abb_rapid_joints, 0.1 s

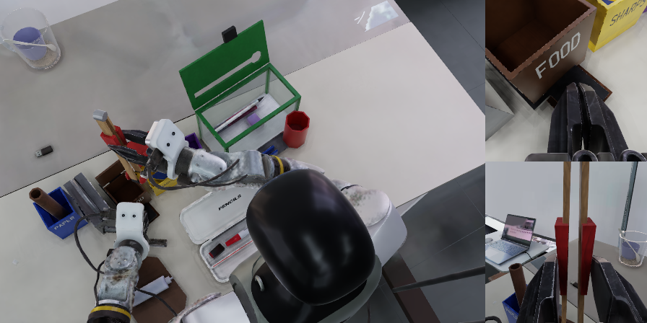R joints -55 -1 34 -13 39 39 -27, 336 143 262, 74 67 1, 67 -74 -4, 21. L joints -10 68 -34 -12 -56 15 -4, 289 169 20, 67 -42 -61, -53 -85 0, 0. Camera -51 124 968, 34 -19 -92, -49 -87 0
T_ROB_R: MoveAbsJ [-55.1,-1.3,33.7,-12.8,38.7,39.2,-27.1], vmax, fine, tool0;
T_ROB_R: g_MoveTo 21.1;
T_ROB_L: MoveAbsJ [-10.4,68.3,-33.9,-11.8,-55.8,14.8,-3.9], vmax, fine, tool0;
T_ROB_L: g_MoveTo 0.0;

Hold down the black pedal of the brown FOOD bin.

T_ROB_R: MoveAbsJ [-57.9,1.0,37.0,-2.6,34.2,30.0,-20.3], vmax, fine, tool0;
T_ROB_R: g_MoveTo 0.0;
